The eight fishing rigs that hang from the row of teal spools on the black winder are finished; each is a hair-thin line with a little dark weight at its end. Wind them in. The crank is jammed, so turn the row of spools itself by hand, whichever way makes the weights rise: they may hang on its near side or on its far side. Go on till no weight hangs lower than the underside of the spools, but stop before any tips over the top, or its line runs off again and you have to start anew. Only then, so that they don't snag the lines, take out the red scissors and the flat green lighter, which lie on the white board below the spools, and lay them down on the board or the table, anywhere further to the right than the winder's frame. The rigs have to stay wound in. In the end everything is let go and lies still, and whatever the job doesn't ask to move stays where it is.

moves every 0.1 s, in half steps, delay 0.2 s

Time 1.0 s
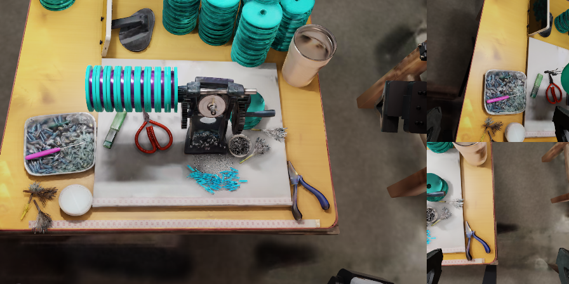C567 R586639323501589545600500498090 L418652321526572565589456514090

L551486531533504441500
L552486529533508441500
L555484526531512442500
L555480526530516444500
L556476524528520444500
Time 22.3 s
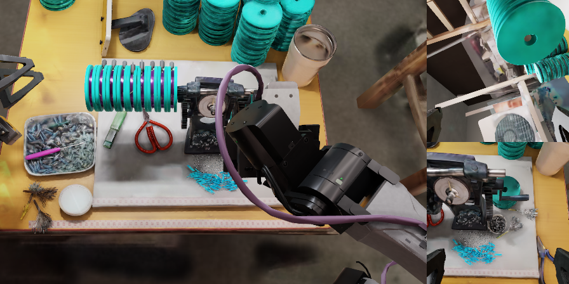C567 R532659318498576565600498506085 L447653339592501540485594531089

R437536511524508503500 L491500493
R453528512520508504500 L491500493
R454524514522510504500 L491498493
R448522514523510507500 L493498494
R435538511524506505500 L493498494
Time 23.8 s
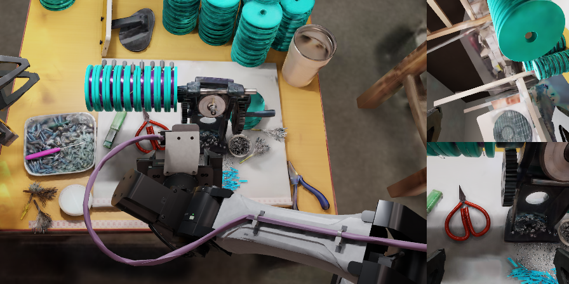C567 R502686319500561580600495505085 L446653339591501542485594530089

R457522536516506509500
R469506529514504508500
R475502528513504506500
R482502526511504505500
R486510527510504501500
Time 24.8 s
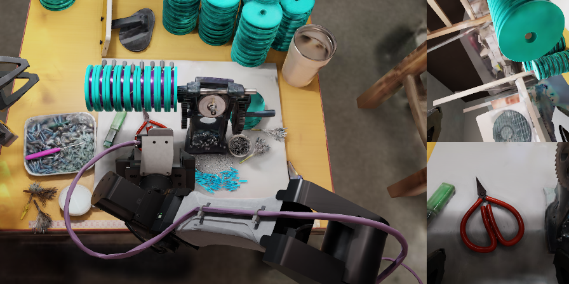C567 R493698324498557582600499504085 L446653339591501542485594530089

R491506518506502500500
R493504517506504500500
R496498515506504500500
R496494513506502500500
R497492512506502500500
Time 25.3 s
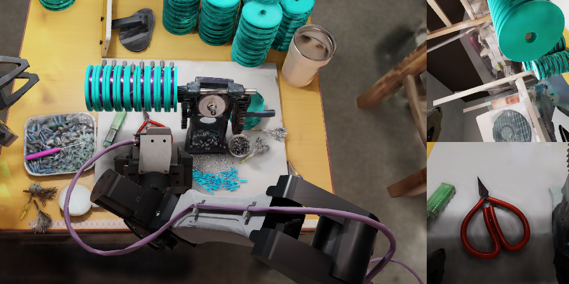C567 R492700326497556583600499504085 L446653339591501542485594530089

R499494510507502498500
R500494508505502497500
R500494508505502497500
R500496508505504497500
R500496508505504497500
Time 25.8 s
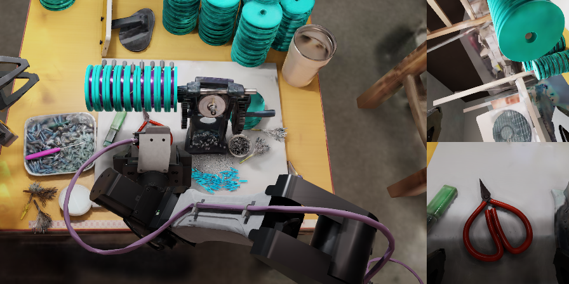C567 R491700326497556583600500504085 L446652339591501542485594530089

R500496508505504497500
R502496507505504497500
R502496507505504497500
R504496507
R504496507
R505496505
R503500511
R503504518
R501510527
R498514535
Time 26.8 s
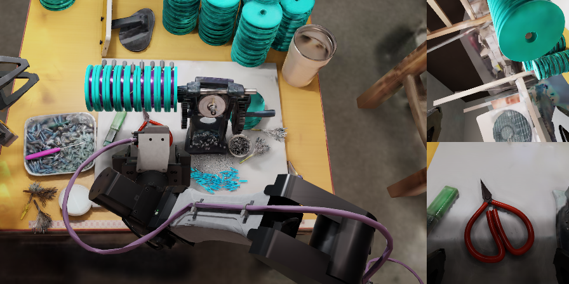C567 R491700327497555583600500504085 L446652339591501542485594530089

R496508530
R492508527
R490508522
R490510522
R493514519
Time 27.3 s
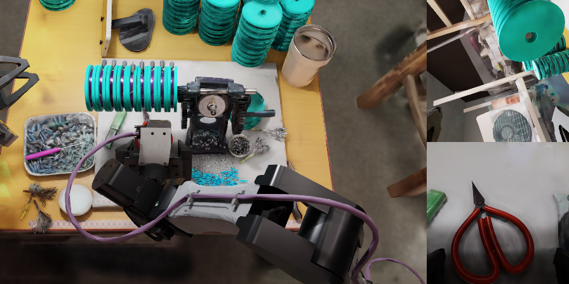C567 R492703331499555584600498502085 L446652339591501542485594530089

R492514514
R490514512
R489514509
R493516509
R496514505
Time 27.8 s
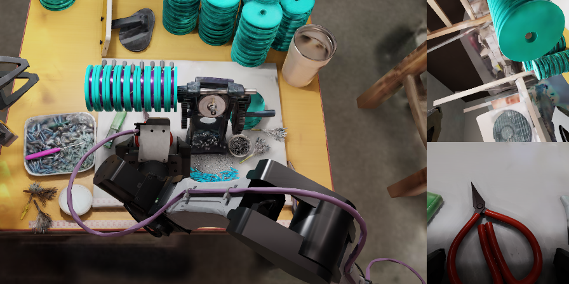C567 R491705334499553585600499501085 L446652339591501542485594530089

R499514502
R502514501
R502514501
R502514501
R502514501
R502514501
R502514501
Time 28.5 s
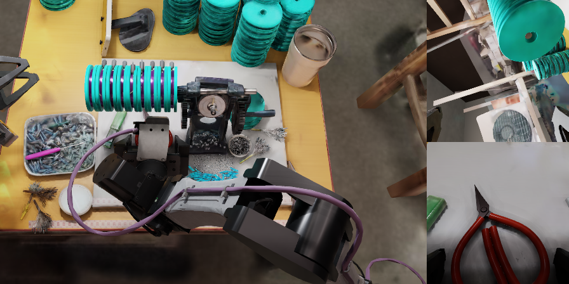C567 R491705334498553585600501502085 L446652339591501542485594530089

R502514499
R503514497495498496500
R505514495495498496500
R505514495495498496500
R505514495495498496500
R505514495495498496500
R505514495495498496500
R505510495495498496494
R505506495495498496494
R506506493497498497489
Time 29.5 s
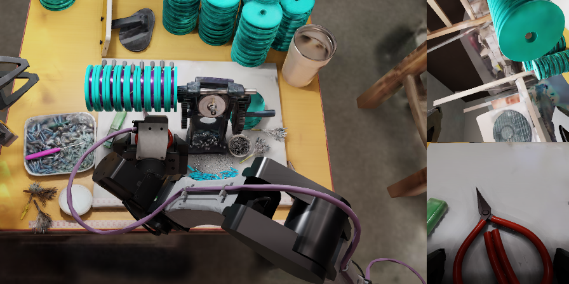C567 R490705335498552585600501502083 L446652339591501542485594530089

R504504493497498497489
R504506493497498497489
R504506493497498497489
R504506493497500497494
R505506491497500497494
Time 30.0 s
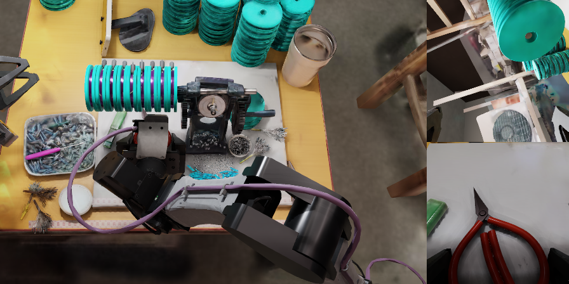C567 R490705335498552585600501502075 L446652339591501542485594530089

R504506493497500497494
R504506493497498497504
R504506493
R504506493
R505506491
R505506491
R504506493
R504506493
R504506493
R504498487
R505490483
R505470468
R506450456
R511430432497498497500
R514412421498498501500
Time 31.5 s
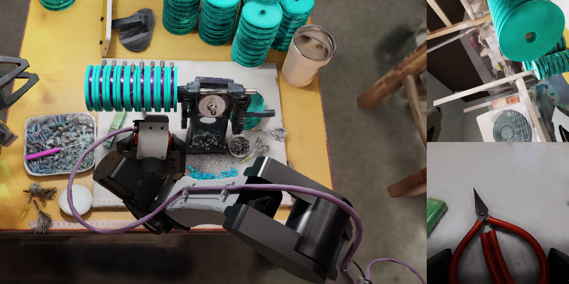C567 R491705333499555584600498503075 L446652339591501542485594530089

R519400418500498506500
R525396420499498510500
R526416437502500509500
R522434452502502507500
R515454475504506507500
